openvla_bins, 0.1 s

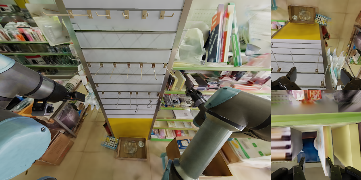R 505 -15 819, -1 -62 78, -100 -5 -5, 44. L -312 52 456, -2 33 94, -100 0 -2, 88. Camera 615, 1 -74 -67

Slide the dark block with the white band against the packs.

148 121 125 116 122 139 247 128 128 128 128 128 128 255
